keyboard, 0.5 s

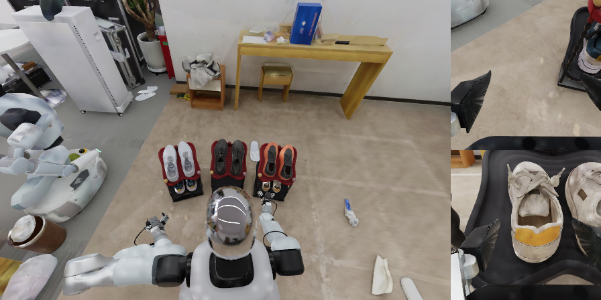R 334 1396 761, 17 18 97, 99 1 -17, 76. L -457 1217 455, -46 47 75, 85 0 52, 93. Camera 1557, 0 77 64, 100 0 0

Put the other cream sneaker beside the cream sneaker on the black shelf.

R> d4 r23 s108 k2 e3 j1 z18
